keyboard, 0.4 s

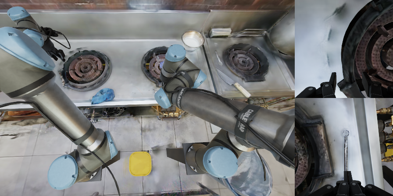R 123 687 355, 0 100 0, -12 0 -99, 0. L -581 698 560, 0 100 0, 99 0 -17, 50. Camera 768, 3 93 37, 100 -3 0

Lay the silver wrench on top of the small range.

R> d1 f32 z22
